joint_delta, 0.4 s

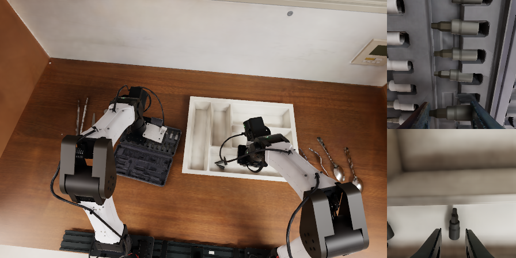R joints 18 103 63 -41 2 18, 330 -152 44, 15 1 -99, -2 -100 -2, 22. L joints -1 114 81 -53 -1 98, 377 251 42, 3 0 -100, -99 14 -3, 34. Camera 58 35 845, 43 3 -90, 10 -99 2

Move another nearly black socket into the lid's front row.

R500542504510497504499 L500507495505500500494
